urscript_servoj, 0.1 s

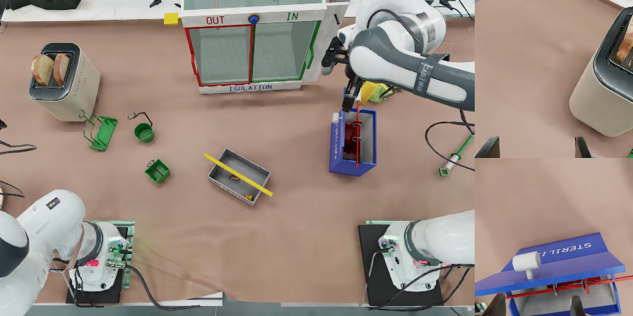R joints 11 -9 20 -123 3 103 -35, 384 -291 299, -18 -11 -98, 90 -43 -12, 55. L joints 48 -37 -8 -169 -59 157 59, 324 794 252, 59 16 -79, 47 -86 18, 63. Camera -50 34 1037, 33 1 -94, -1 -100 -1
servoj([0.1869, -0.1650, 0.3421, -2.1486, 0.0496, 1.7983, -0.6173]) # right
rq_move(87) # right
servoj([0.8443, -0.6470, -0.1325, -2.9411, -1.0281, 2.7420, 1.0312]) # left
rq_move(62) # left

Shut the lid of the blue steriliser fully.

servoj([0.2176, -0.2291, 0.3619, -2.2119, 0.0206, 1.8696, -0.7084]) # right
servoj([0.8941, -0.5274, -0.0652, -2.8799, -0.9740, 2.7247, 1.1103]) # left
